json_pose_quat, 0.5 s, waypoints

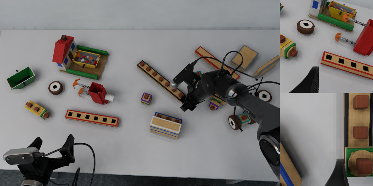R 347 -130 43, 19 18 -97, 73 -69 2, 51. L 173 286 144, 92 -8 -39, 1 -97 23, 100. Camera 1 -6 849, 41 6 -91, 1 -100 -6
{"right": {"position": [0.347, -0.130, 0.043], "rotation": [0.044, -0.911, -0.392, -0.122], "gripper": 0.051}, "left": {"position": [0.173, 0.286, 0.144], "rotation": [0.093, 0.831, 0.066, 0.544], "gripper": 0.100}}

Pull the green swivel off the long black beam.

{"right": {"position": [0.345, -0.125, 0.030], "rotation": [0.045, -0.908, -0.398, -0.122], "gripper": 0.010}, "left": {"rotation": [0.093, 0.831, 0.066, 0.545]}}
